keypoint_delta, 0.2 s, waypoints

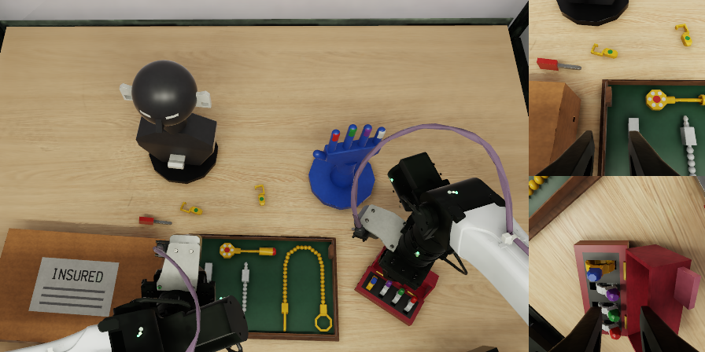R 221 794 184, -11 99 -9, 58 14 80, 26. L -116 760 171, 1 70 71, 100 1 -2, 25. Camera 871, 1 92 40, 100 -1 0

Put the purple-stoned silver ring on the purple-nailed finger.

R503498495506501504501499497 L500500500
